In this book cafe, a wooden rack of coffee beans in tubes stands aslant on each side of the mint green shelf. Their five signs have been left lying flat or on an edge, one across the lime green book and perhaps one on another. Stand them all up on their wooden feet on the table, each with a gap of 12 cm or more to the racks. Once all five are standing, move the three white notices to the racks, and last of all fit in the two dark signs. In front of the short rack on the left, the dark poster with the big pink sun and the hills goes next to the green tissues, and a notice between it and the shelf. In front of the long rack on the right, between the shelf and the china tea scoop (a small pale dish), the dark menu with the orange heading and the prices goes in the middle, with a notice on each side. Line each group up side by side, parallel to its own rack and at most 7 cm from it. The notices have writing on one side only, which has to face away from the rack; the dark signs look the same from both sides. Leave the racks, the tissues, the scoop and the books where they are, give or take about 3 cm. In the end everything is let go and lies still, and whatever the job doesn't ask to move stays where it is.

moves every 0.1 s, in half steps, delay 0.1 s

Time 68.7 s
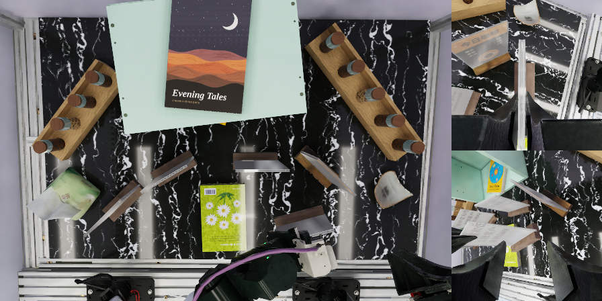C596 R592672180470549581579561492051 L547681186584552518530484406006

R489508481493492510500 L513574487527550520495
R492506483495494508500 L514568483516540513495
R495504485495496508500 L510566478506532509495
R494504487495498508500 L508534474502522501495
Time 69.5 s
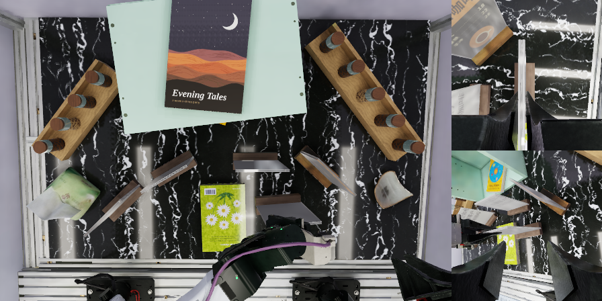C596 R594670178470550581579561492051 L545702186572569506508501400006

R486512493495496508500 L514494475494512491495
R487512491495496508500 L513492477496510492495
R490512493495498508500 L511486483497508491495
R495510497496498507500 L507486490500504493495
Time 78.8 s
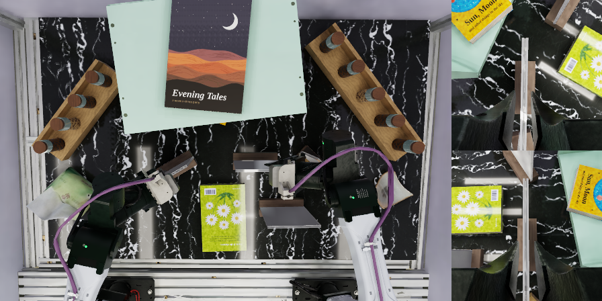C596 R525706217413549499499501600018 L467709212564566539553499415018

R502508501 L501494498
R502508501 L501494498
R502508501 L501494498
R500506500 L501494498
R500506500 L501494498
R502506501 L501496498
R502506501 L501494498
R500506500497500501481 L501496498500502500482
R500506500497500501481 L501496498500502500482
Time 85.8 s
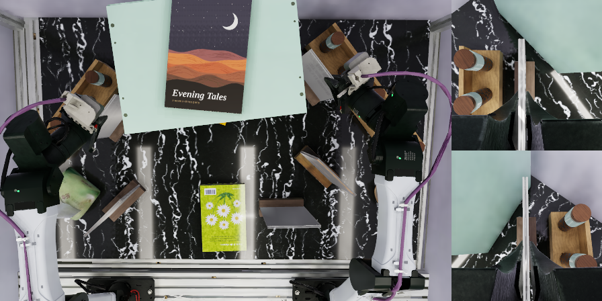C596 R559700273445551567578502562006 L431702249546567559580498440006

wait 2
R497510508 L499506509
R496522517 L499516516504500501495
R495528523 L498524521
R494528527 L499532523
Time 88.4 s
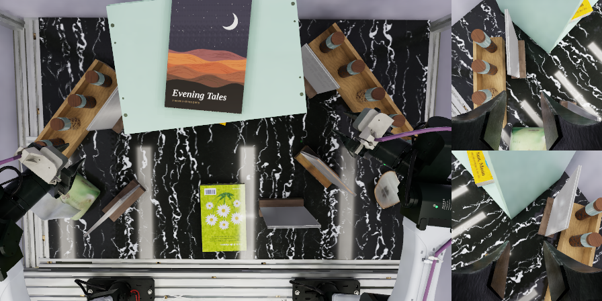C596 R562686247432553550556494582041 L423681229548562562577504436042

R467522309484448487500 L510548368484512499500
R469520307486448488500 L514544368488512500500
R466520308485446490500 L517548368488512500500
R461522307485446490500 L517552368487512498500
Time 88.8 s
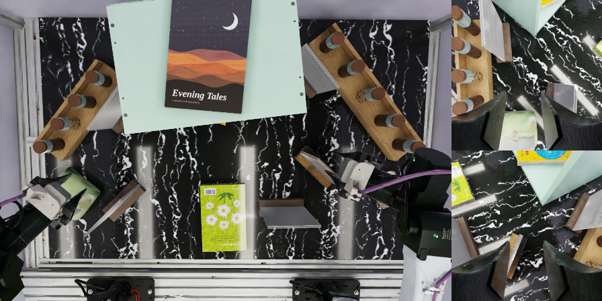C596 R559688222426559531532492594041 L422684210550563559574503433042

R462528310484446492500 L518554373487512498500
R464532311481448492500 L519560376486510496500
R469532329480456494500 L519564388486508496500
R473534344477462495500 L517564397484504495500
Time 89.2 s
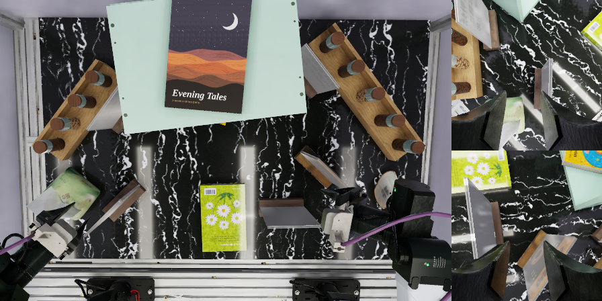C596 R554689200423563513508490599041 L423686194551563559573505431042

R481528383478474497500 L517554427484504495500
R490522417478484497500 L516548451483504493500
R498516444479492498500 L514542468483504493500
R499516451478496497500 L512544474481504492500
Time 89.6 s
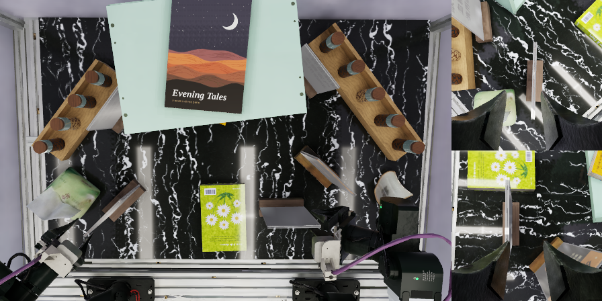C596 R551691190423564504497490599041 L424688186550563559573507432042

R499516451478498497500 L512544474481504492500
R499516451476498496500 L512544474481504492500
R498512456478498497500 L511540476483502493500
R500506464485498497500 L505526484487502494500
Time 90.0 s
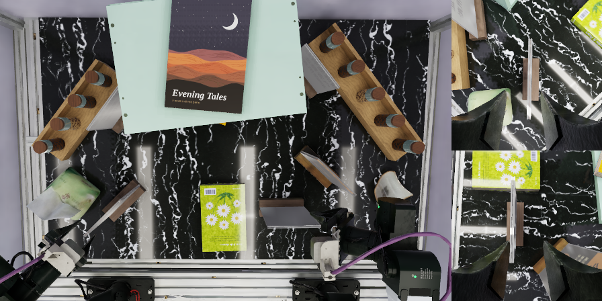C596 R551693187423564500495493600041 L425691184552564556572503430042

R502504475489500498500 L503512492492500497500
R504502483492500497500 L501504498
R503500495
hold
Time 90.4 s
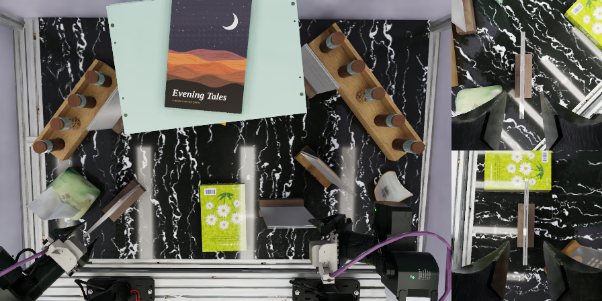C596 R550693183423563497495499600041 L425693183554566553571498430042

R504502505
R502500508
R502500508
R500500507
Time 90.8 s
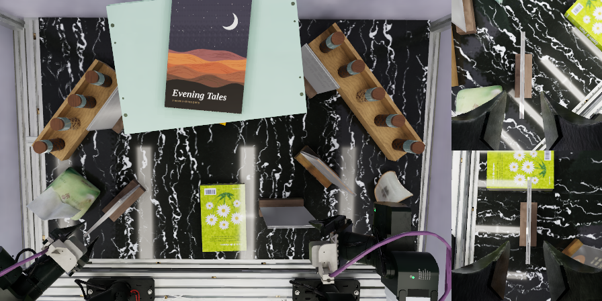C596 R551693183423564496495500600041 L425693183554566553571498430042

R500500507
R500500507
R500500507
R499502504 L497498501
R501504503
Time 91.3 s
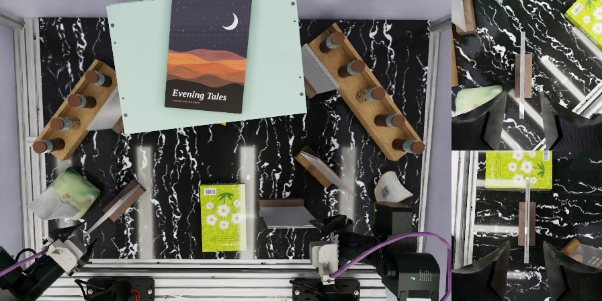C596 R551693183424564496495499600041 L425693183554566553571498430042

R501504503
R501504503
hold
hold
hold
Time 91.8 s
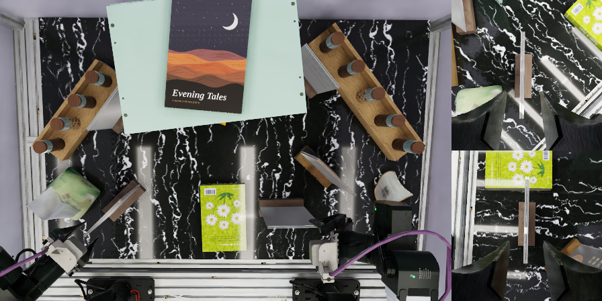C596 R551693183424564496495500600041 L425693183554566553572498430042

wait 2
R487522513504506501500
R474544528506510502500
R464562519504510501500
R458558509503508502500
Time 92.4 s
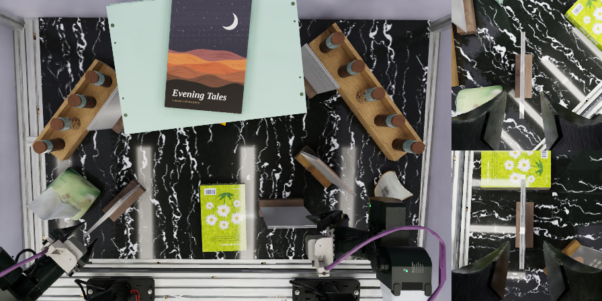C596 R549698185424565496495500600041 L425693183554566553572498430042

R464544496502506501500
R471532490500504500500
R482516495
R489504498
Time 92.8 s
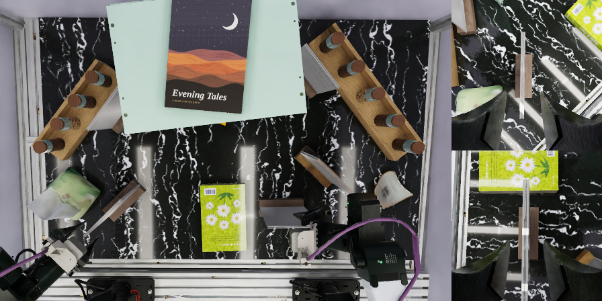C596 R544708183424565494495503600041 L425693183554566553572498430042

R497494501503504502476
R498492499502504501476
R499492494502504501483
R499492494
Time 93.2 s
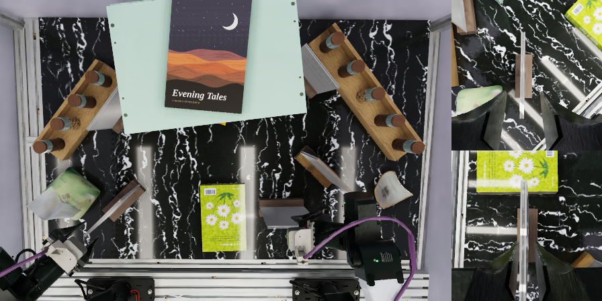C596 R543708183424565495496502600018 L425693183554566553572498430042

R499492494
R499494497
hold
hold
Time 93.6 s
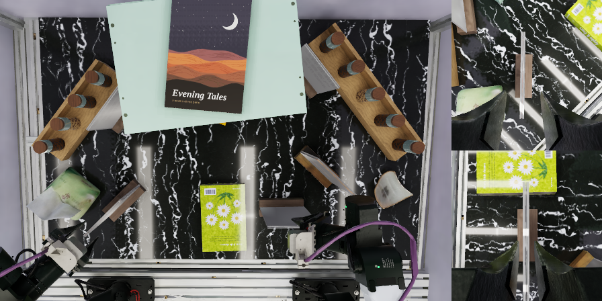C596 R543707183424564497497501600018 L425693183553566553572498430042

hold
R498502499500500500482
R497502501500498500482
R497502501500498500489
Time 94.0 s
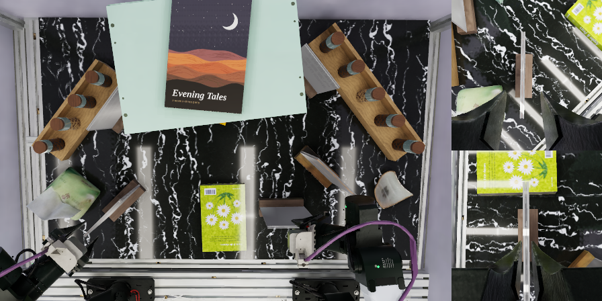C596 R543707183424564497498501600009 L425693183553566553572498430042

R499500497498498499494
R501502484491498499494
R501502469484500499494
R501472477484502499494 L500498500
R500442481484506499494 L500496500
R507398490490514501494 L500494500
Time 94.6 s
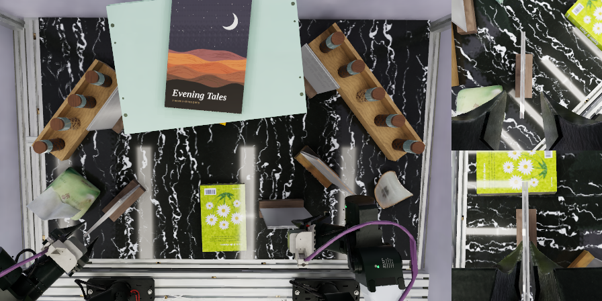C596 R543707182424565496498503600006 L425693183553566553572498430042

R508364510502522504494 L500494500
R513352516508528505494 L500494500
R519348515513532506494 L500494500
R524354511513534506494 L500494500
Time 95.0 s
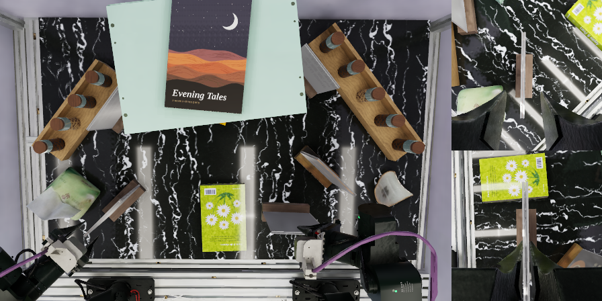C596 R544690185424565504506501600006 L425693183553566553572499430042

R527358510514534507494 L500494500
R529366514514534507494
R531372518516536508494
R537380527519536508494 L502502497
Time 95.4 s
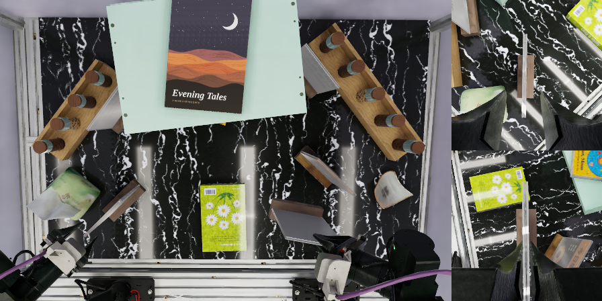C596 R548669187424562521521493597006 L425692183553565554572500430042

R541388536520536506494 L501502498500500500500
R556394561526538505494
R571398582534540503494
R593424606533542500494
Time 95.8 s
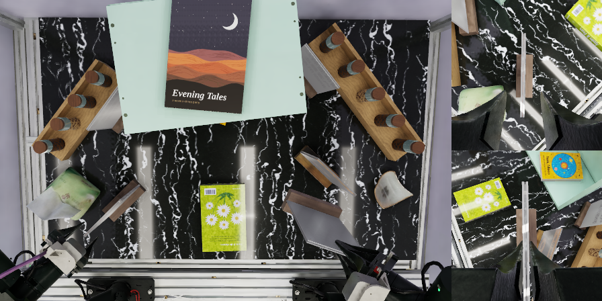C596 R554652192428557540538484591006 L425692183553566554572499430042

R611446623532544499494
R619484633524540496494
R622514635519538496494
R612546621509532497494
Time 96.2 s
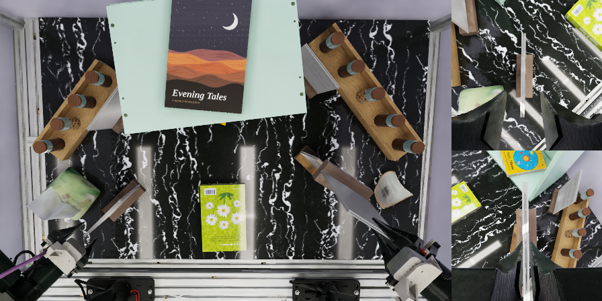C596 R569649205438554557557480580006 L425692183553566554572499430042

R605568610504528498494
R596588599500526500494 L500502500
R591598591497524501494 L500504500
R584608579497522501494
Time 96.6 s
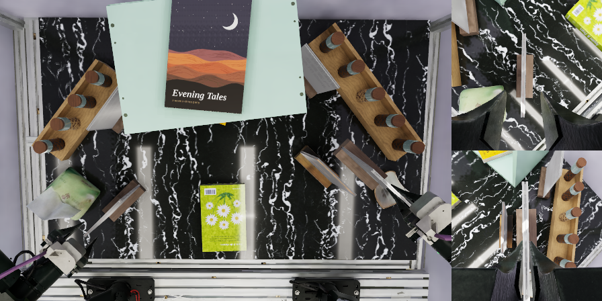C596 R582665217446559560568489573006 L425692183553565554572499430042

R580610574497522501494 L500506500
R573610567500518500494 L501506498
R567606563500516500494 L500506500
R551592546500512500494 L501508498
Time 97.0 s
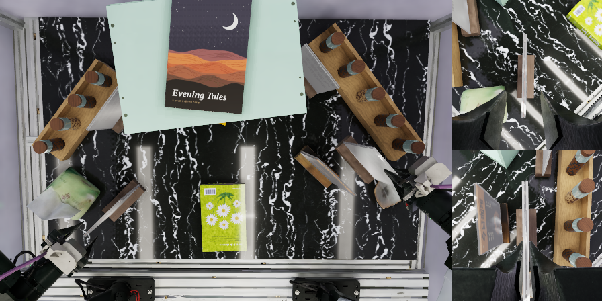C596 R591688223449565556574501567006 L425692183553565554572500430042

R536580529500510500494 L501512498497500498500
R525542521506506499494 L502510497
R521510523511504498494 L501506498
R520486528515504495494
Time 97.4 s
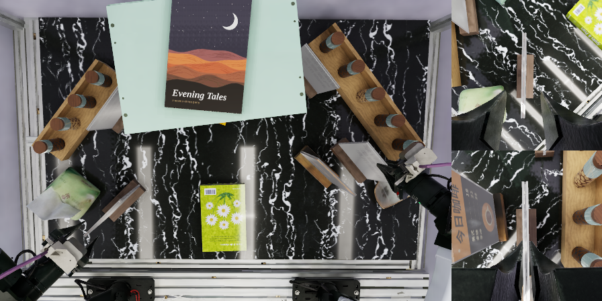C596 R594702223449568553576508564006 L425693183553565554572500430042

R522480529518504495494
R520482525514504497494
R517484521512504496494
R515484517511502498494
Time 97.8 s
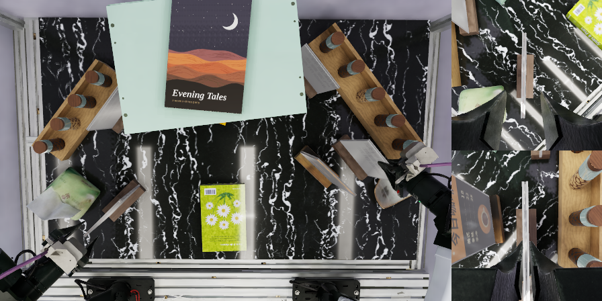C596 R594702224450567554577506564006 L425693183553565554572500430042

R510486514508502498494
R504488508506500499494
R501490506
R498492503
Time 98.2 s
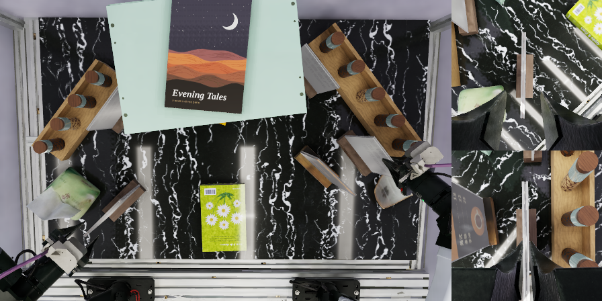C596 R596702226452566557578503563006 L425693183553566554572499430042

R499492502
R499492502
R499494502
R497496501
hold
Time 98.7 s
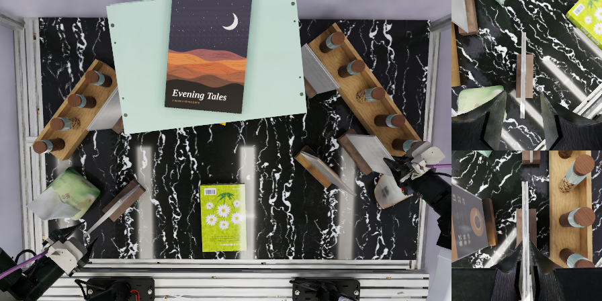C596 R597701227452566558578502563006 L425693183553566554572499430042

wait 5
R505510496502498501494
R512520493503496499494
R518528490
R522536485
R523538487501498498494
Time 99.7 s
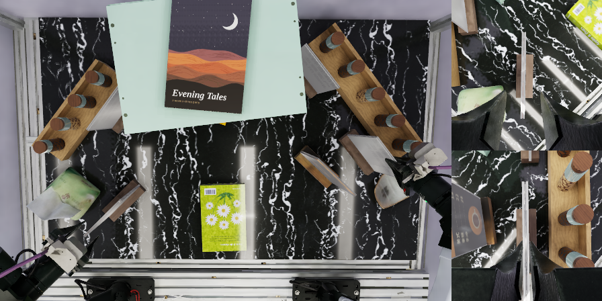C596 R598701226452565559578502562006 L425693183553566554572499430042

R523536491
R513534494502498501494
R505532496
R497530498502496501536
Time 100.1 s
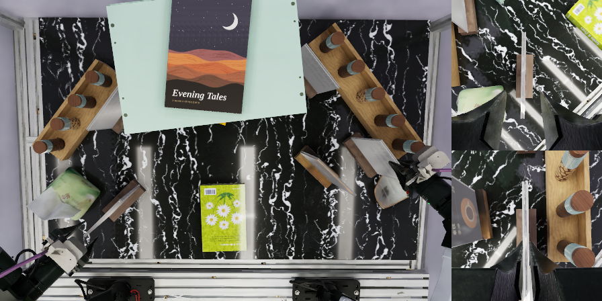C596 R602705224453566559579502561006 L425693183553566554572499430042

R495524497500496500536
R490520489496494502531
R487528472488494504500
R495508461486494503500
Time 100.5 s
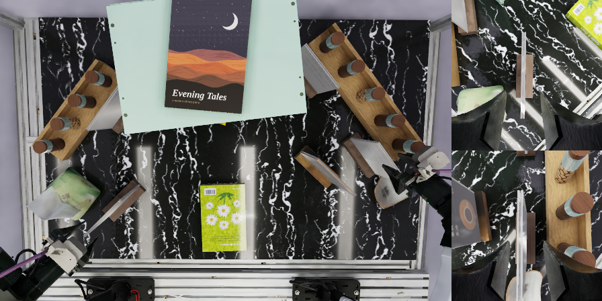C596 R602705225451564560578502562041 L425693183553566554572499430042

R503488452486496503500 L501498498
R509466446486496503500
R516454443486498503500 L501496498
R513436451493500500500 L501494498
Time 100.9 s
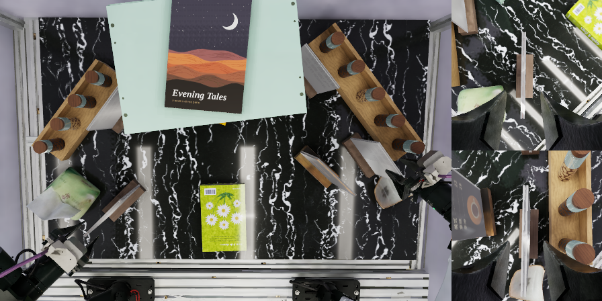C596 R602702222450564558578504563041 L425693183553566554572499430042

R510422459499502497500 L500492500
R458442463501498496500 L500492500
R408462461501492496500 L499490502
R364494456497486498500 L501490503
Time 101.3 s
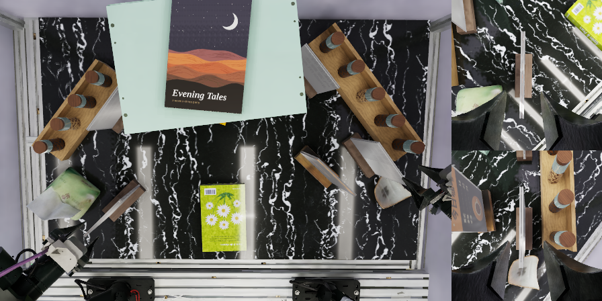C596 R605689219452563562578499562041 L425693183553566553572498430042

R343520462494482498500 L501492503
R362546462488484500500 L499494502
R385564460485486497500 L499496502
R437558473486496496500 L499496502
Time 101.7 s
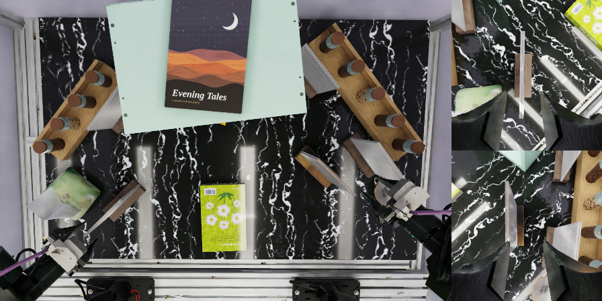C596 R579687212442561554568500573041 L425694183554566553572498430042

R477542485488502492500 L499496502
R508528496494508491500 L499496502
R514524497494508491500 L499496502
R515526495494508491500 L499496502
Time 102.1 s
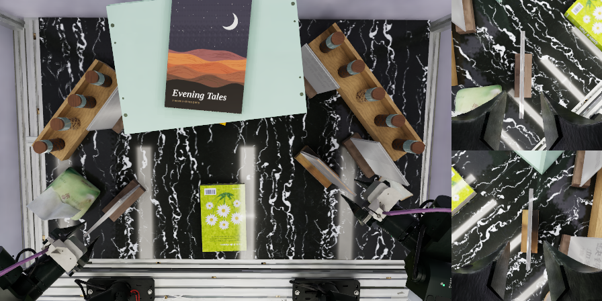C596 R571690210439561550565502576041 L425694183554566553572498430042

R514526493491508492500 L499496502
R513524492493508493500 L499496502
R510516495494506494500 L499496502
R505510496 L499496502
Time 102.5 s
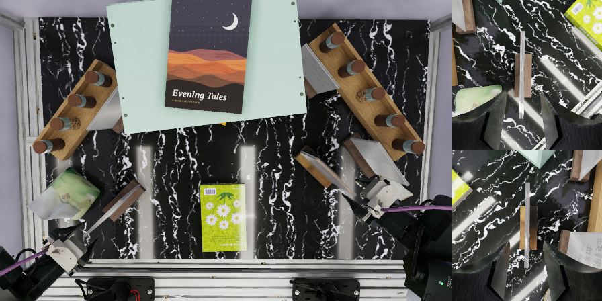C596 R573693210442564550567502574041 L425694183554566553572498430042

L499496502
hold
L499496502
hold
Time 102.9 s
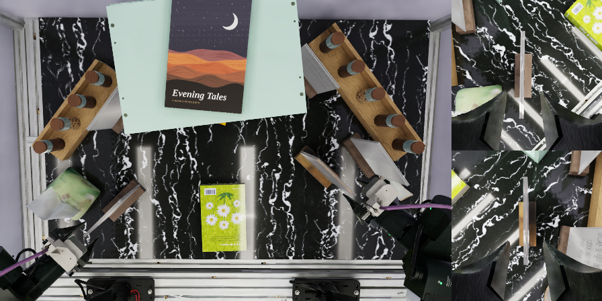C596 R574694209444566551568502573041 L425693183553566553572498430042

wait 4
R491516521507500500500 L501516524506498502500
R486532543513504499500 L501534546511494505500
R476552544510502499500 L513556546509496504500
R475558541506502499500 L521568540503496502500
R479554532501502498500 L521562526496498502500
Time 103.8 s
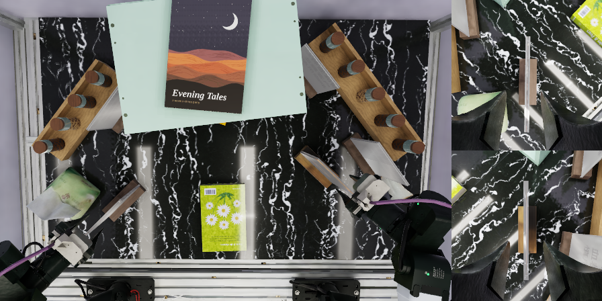C596 R571698211444565552568501573041 L426697186553564556572501430042

R483556522496502499500 L519558515493496503500
R491544518 L508538510493496503500
R498534513 L500528507493494503500
R502520511497502498476 L494514506495494504476
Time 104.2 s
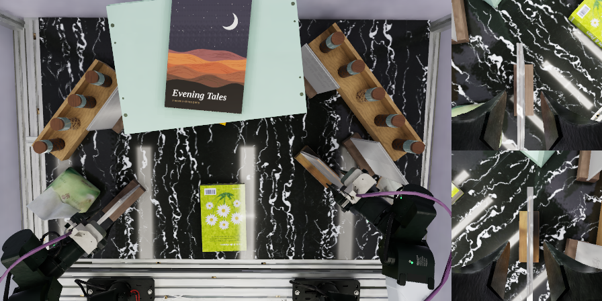C596 R567705213443564551568501574041 L431706188556563554570499428042

R503516509498502499476 L492512504495494504476
R502516508497502498482 L494514501494494506482
R503516507 L494516501492494504500
R501514506 L496514499493494503500
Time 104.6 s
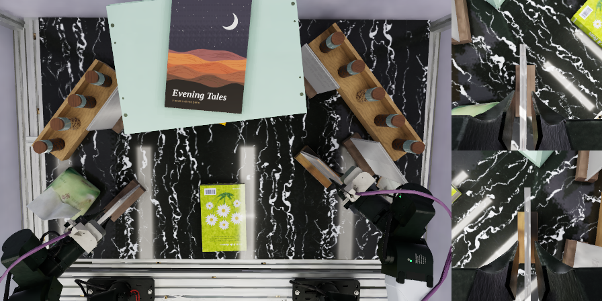C596 R567706214444564552568500573018 L431706189555563555570500429019

R502512504 L497512498494496501500
R501504503 L498510499
L500506500
hold
